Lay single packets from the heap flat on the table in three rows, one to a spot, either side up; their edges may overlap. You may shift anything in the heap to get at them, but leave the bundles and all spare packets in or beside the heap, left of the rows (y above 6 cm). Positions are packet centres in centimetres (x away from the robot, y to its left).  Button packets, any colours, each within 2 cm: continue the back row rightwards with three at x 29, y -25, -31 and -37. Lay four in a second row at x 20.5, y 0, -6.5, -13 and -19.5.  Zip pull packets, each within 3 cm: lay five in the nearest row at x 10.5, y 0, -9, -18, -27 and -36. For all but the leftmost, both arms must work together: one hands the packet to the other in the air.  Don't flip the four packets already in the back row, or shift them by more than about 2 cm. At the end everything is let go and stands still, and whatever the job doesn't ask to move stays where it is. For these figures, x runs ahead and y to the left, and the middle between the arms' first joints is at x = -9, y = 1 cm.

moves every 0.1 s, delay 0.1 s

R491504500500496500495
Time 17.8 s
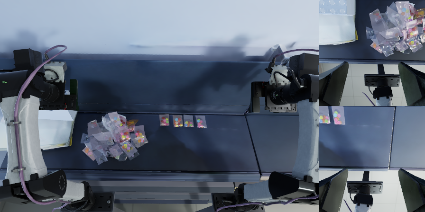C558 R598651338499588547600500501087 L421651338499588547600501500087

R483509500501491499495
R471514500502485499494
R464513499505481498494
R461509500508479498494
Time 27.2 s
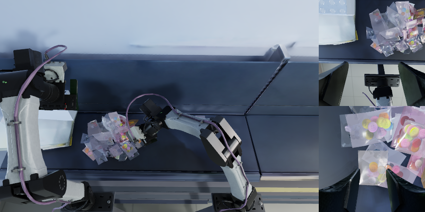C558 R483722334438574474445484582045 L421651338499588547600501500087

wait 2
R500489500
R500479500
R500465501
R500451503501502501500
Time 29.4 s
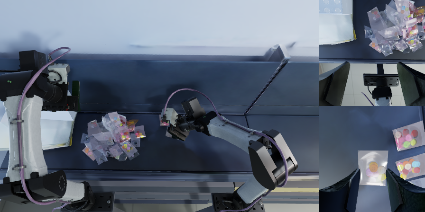C558 R525712343438576522530497595045 L424657338500590543600500499082

R536483530507533504500 L515515506505493503494
R538483530508533504500 L514515507506492504494
R539483529508533504500 L515516509506491503494
R539483529508533504500 L514517510506490503494
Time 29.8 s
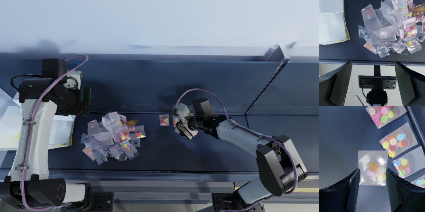C558 R536713346447576537555498583045 L430665339497591542600503501073

R539482530509533504500 L514517510506490503494
R541482530509533504500 L514517510507490503494
R542482529509533504500 L514517510507490503500
R542482529510533504500 L514516510507489503500
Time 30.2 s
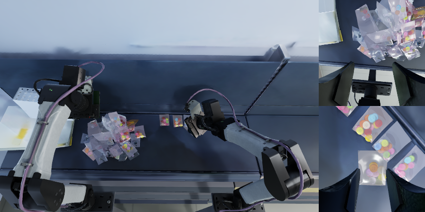C558 R548713351458576550576500565045 L436674340492591541600506506065

R543482528510533503500 L514516511507489503500
R543482527510533503500 L514517511506490503500
R544481527510534503500 L514520511505490503500
R545481527511534502500 L514522511504490503500
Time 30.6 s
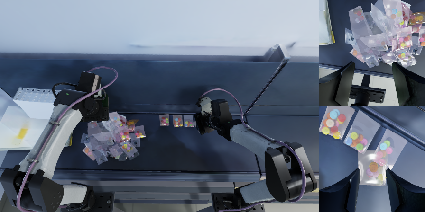C558 R560714354473576559591500542045 L442681342488589543599508512065

R545484525511534502500 L515525512503490503500
R546486523511534502500 L515527511503490503500
R538497521511529501500 L515527511503490503500
R529507519511525501500 L515526511503490503500
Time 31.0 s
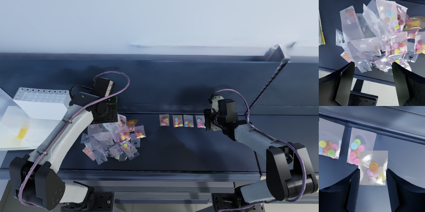C558 R571716358489575565599501516045 L448689343483589542598510517065

R517513517510518500500 L515526511503490503500
R511515517509513500500 L515527511503490503500
R509502518510510499500 L515527509502490504500
R507491519511508499500 L514526509502491504500
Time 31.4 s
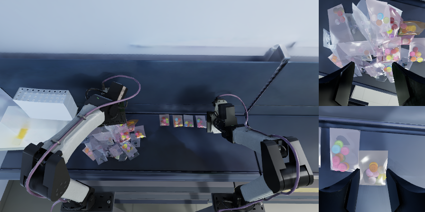C558 R574723358495575566600501507045 L455698346479589541597512523065

R508489516510508499500 L508518507502492503500
R508491512508507499500 L505516506503493503500
R509492511507507498500 L504514505502493503500
R508492511507507498500 L505515503501494504500
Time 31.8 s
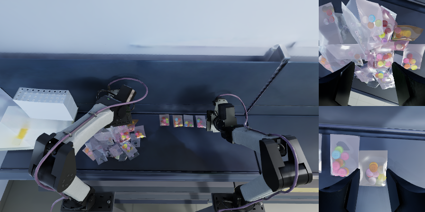C558 R574723360496572569600501505045 L459703348477588542595512527065

R507492510506506499500 L503513502500495503500
R505494507504504499500 L501509502501496503500
R503497503502503499500 L500507503502496503500
R501499501 L501509502501496503500
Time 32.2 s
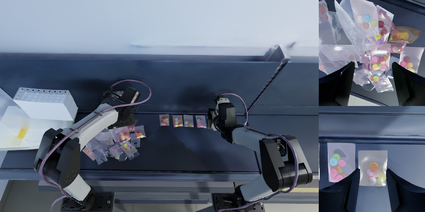C558 R576721362500569572600500500045 L461706348475588541595513530065

L501510501500497504500
R500500499500500500514 L501511501500497504500
R500500499500499500512 L501509501500497504500
R499500499500499500508 L500506501501497503500
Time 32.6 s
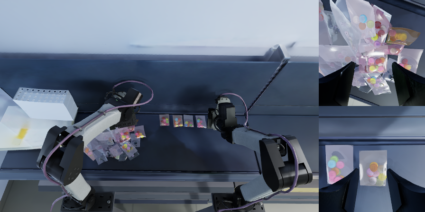C558 R576721362502569573600499499057 L462709349474588540594514531065

L498504501501497503500
L497502501501497503500
L496502500500498503500
L496502500500498503500
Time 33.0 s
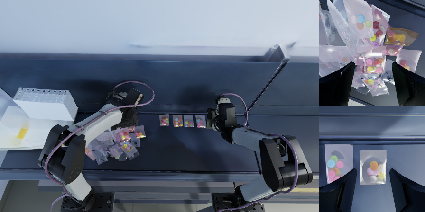C558 R576721362502569573600499499057 L463709349474588540594513532065

L496502500500498503500
L497502499500498503500
L498501499
hold
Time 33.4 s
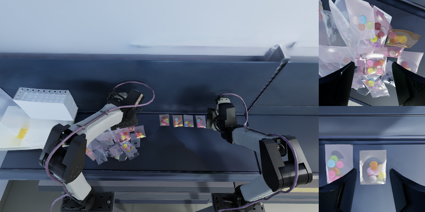C558 R576721362502569573600499499057 L462710349471587540593515533065

hold
hold
hold
hold
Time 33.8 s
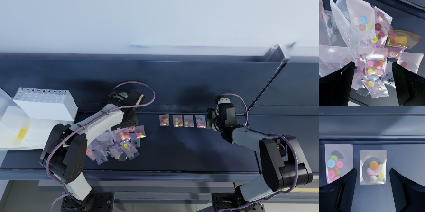C558 R576721362502569573600499499057 L462710349471587541593516534065

R499491498 L499509500
R500482496 L499518500499501499500
R500473494 L499522499
R500469493 L499522499
R499471494 L501517501
R499480496 L502511502501501497500
